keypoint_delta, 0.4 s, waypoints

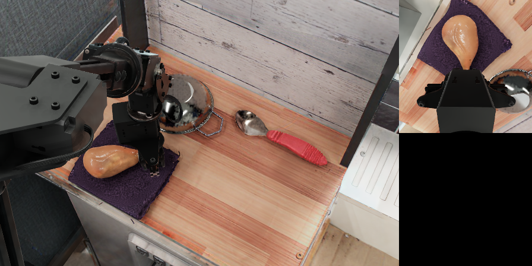R -59 593 335, 2 100 -4, -16 4 99, 19. Camera 621, 0 85 52, 100 0 0

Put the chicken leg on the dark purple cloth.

R500498500498502524504500486
